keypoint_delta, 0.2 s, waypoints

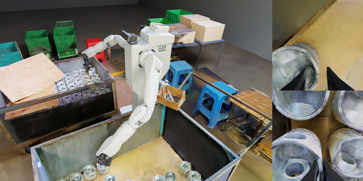R -627 1111 2097, 10 99 -10, -84 3 -55, 9. L -239 1329 874, 6 94 32, 97 1 -22, 31. Base. Camera 1428, 0 56 83, 100 0 0

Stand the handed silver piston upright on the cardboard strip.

R495508491487501491502499501 L500512499505500498496500500 B500500500
